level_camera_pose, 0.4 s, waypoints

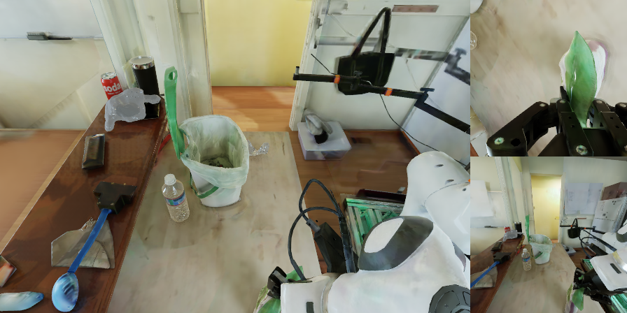R 86 561 167, -32 88 34, 66 47 -58, 21. Camera 726, 0 69 72, 100 0 0
R522640292468588534566547442021

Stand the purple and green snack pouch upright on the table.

R522640292467588534566547442060
